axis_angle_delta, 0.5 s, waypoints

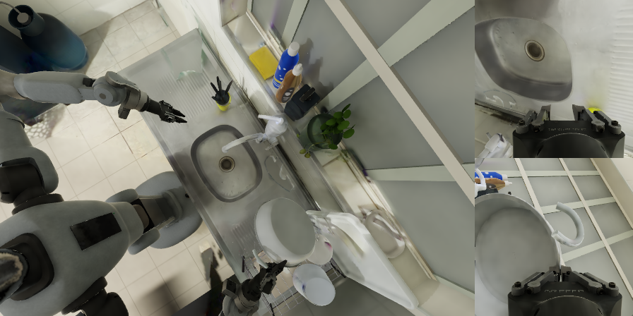R 501 -373 413, 80 35 49, -35 -39 85, 5. L 449 259 181, 49 -42 -76, 14 90 -41, 35. Camera 509 -86 1042, 6 8 -99, 85 -53 1

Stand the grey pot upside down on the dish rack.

right position: -10.4 -7.8 0.1; rotation: -0.05 -0.28 -0.96 21.7; gripper: 0.0
left position: 0.1 4.0 1.1; rotation: -0.14 -0.22 -0.97 1.5; gripper: 3.6
